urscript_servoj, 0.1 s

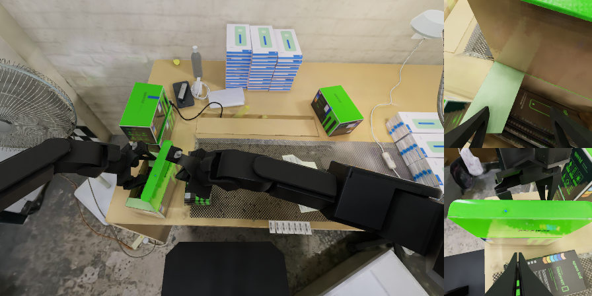R joints -31 17 75 -99 -34 6 41, 404 127 171, 15 75 -64, 98 -19 0, 2. L joints 23 -51 -51 83 27 -47 -13, 454 224 103, 15 -66 -74, -98 -21 -1, 70. Torso joints 11. Base. Camera 217 23 647, 50 -1 -87, 0 -100 1
servoj([-0.5403, 0.2982, 1.3056, -1.7201, -0.5986, 0.1020, 0.7078]) # right
rq_move(251) # right
servoj([0.3942, -0.8891, -0.8847, 1.4445, 0.4638, -0.8238, -0.2189]) # left
rq_move(75) # left
set_torso([0.011])
set_base([0.000, 0.000, 0.0000])

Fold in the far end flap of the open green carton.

rq_move(249) # right
servoj([0.3944, -0.9197, -0.8852, 1.4900, 0.5310, -0.8533, -0.2606]) # left
rq_move(77) # left
